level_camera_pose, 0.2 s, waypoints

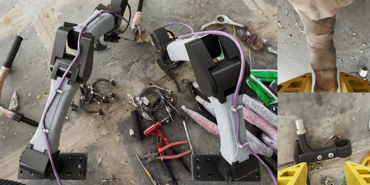R 149 858 354, 25 93 26, 83 -34 44, 42. L -112 867 494, -11 95 28, -11 27 -96, 29. Camera 921, 0 97 25, 100 0 0
R537714339525593526583466544042 L472717374489595528489527404029

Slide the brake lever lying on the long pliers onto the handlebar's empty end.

R538715337527594522596475488043 L472717374489595528489527404000
